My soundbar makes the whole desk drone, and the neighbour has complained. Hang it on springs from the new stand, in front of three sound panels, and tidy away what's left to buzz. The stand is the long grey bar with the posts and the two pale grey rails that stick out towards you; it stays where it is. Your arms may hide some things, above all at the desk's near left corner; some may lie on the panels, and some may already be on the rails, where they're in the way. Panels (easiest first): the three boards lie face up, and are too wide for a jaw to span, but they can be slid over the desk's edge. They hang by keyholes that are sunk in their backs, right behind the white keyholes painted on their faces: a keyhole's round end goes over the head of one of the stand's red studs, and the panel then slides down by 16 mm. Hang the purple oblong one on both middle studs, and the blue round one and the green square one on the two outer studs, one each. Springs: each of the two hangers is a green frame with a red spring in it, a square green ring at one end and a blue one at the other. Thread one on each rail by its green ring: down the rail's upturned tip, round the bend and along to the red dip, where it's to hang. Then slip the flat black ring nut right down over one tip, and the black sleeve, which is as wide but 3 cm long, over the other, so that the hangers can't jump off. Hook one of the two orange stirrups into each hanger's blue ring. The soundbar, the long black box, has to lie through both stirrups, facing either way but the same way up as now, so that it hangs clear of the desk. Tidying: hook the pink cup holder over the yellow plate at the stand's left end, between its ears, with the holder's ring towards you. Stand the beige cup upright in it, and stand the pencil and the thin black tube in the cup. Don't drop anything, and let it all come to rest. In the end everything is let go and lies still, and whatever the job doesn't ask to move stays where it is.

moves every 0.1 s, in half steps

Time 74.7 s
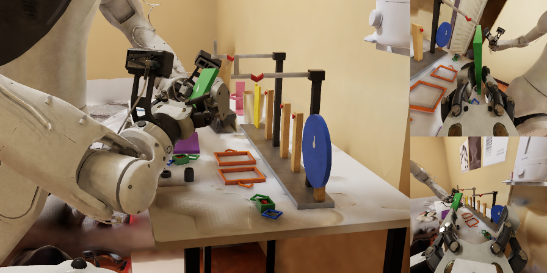C517 R499541459546463581587499450100e408515399 L494567557522487403414451486011e435514641

L536514544526502493490
L535512542525502491490
L540516549531506490490e526464506
L537510542523504492490e528466505
L537508542523504492490
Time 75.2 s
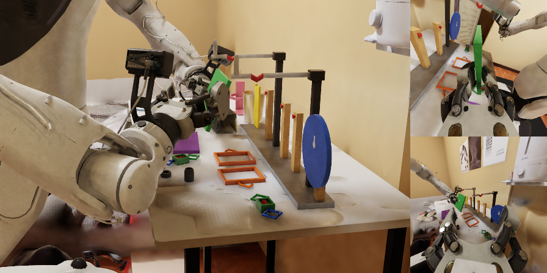C517 R499541459546463581587499450100e408515399 L503571568519508402410461480011e440507643

L540514549531506490490
L537506539523504492490
L539502542522504490490
L543508549530508488490e530468497
L539500538522504490490e530468497
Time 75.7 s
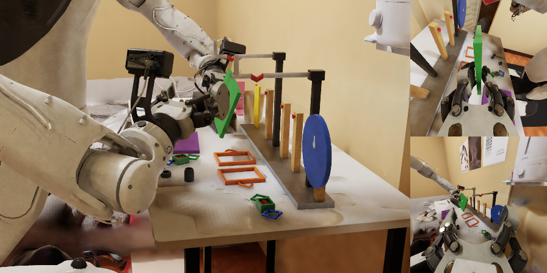C517 R499541459546463581587499450100e408515399 L513573578515528405406474477011e445502643

L540500535523506492490
L545504544531508490490
L541496537522504490490
L541494537520506491490
L545498544528510489490e540466482
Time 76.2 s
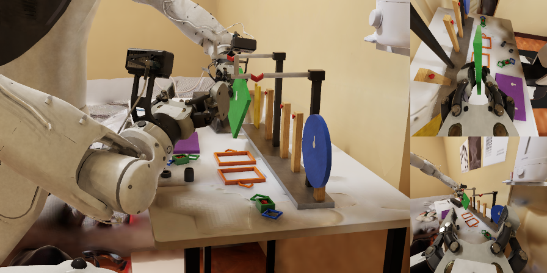C517 R499541459546463581587499450100e408515399 L522574588513547413403486479011e451496641

L540492535522508490490
L537492534520506491490
L536498537523506492490
L539492533523506492490
L525494520513504495490e525476484
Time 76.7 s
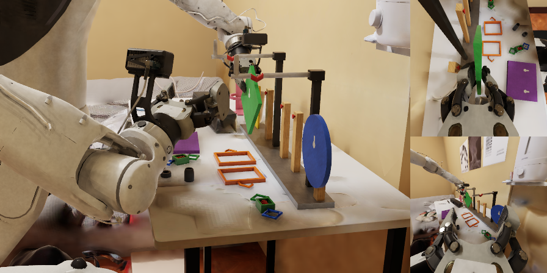C517 R499541459546463581587499450100e408515399 L531573596512561422402497483011e458491637

L520496519511504496490
L517502523514504497490
L519496517511504496490
L514496513508504498490
L513498511505502497490e517482486
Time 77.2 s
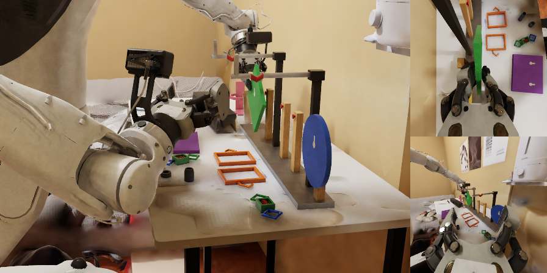C517 R499541459546463581587499450100e408515399 L535572599511567426401501486011e461489634

L510498510505502497490e517480486
L505502513509502500490
L509500511506500499490
L508498510505502497490
L508498510505502497490
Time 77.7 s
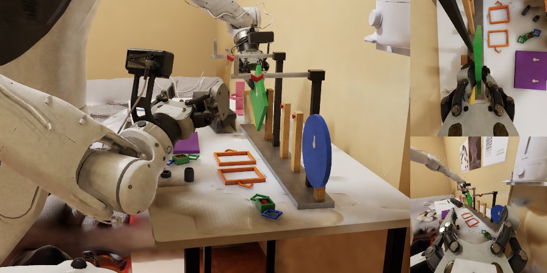C517 R499541459546463581587499450100e408515399 L537572602511570429401503487011e464486632

L506498506e510488490
Le510490490
L498502505
hold
hold
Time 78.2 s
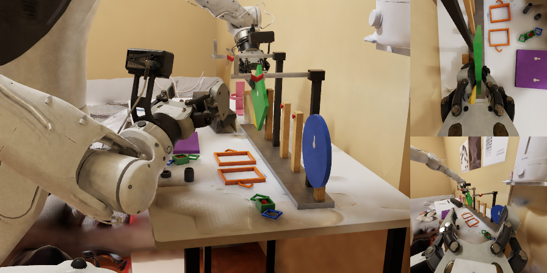C517 R499541459546463581587499450100e408515399 L537572602512571430401504488011e465485631

hold
L509498504
L515498506
L510502506
L505504504
L502504504e512500484
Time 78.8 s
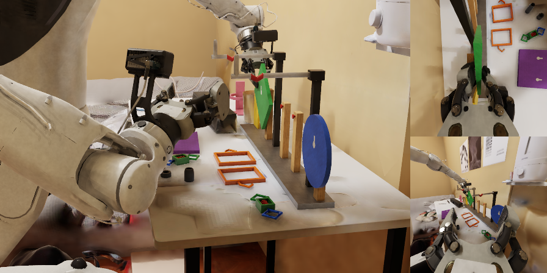C517 R499541459546463581587499450100e408515399 L540572603512570430401504487011e467486628

L504504503e514502481
L506504506
L507500505
L505502502
L508502502
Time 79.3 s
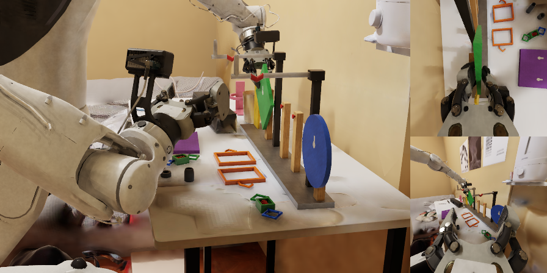C517 R499541459546463581587499450100e408515399 L541572603512570430401504488011e469487625

L508502502
L505502502
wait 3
L501500502
L499500503
L499502503
L499506503
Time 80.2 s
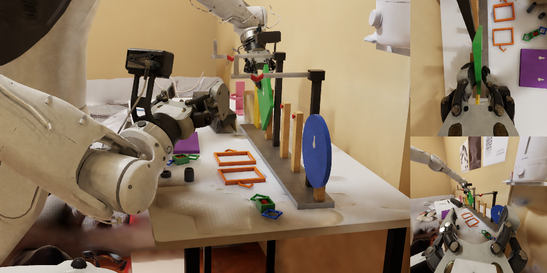C517 R499541459546463581587499450100e408515399 L542573603512571430401504488011e470489624

L501510502
L500512500
L500512500e508502486
L500508500e509498488
L498504501
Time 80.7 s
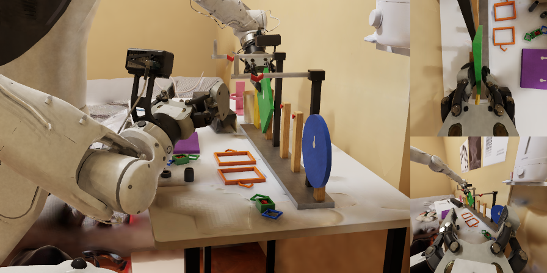C517 R499541459546463581587499450100e408515399 L542575603512570430401504487011e471490622

hold
hold
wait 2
L498504501
L498508501
L498512501
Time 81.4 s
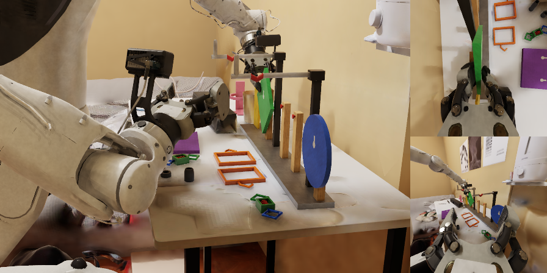C517 R499541459546463581587499450100e408515399 L542575603512570430401504487011e471490622

L498512501
L498508501
L498506501
L498504501
L498504501
L498504501
L498504501
L498504501
L498504501
L500504500
hold
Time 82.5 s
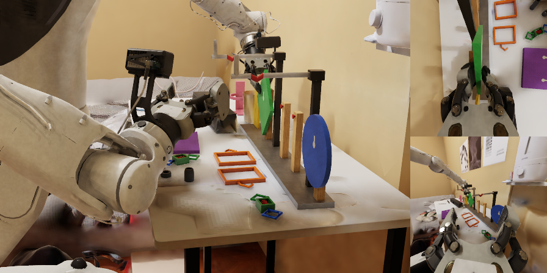C517 R499541459546463581587499450100e408515399 L542576603512570430401504487011e471492621

hold
hold
hold
L498500501501500502516
L498500501501500502516
L499500498500500500513
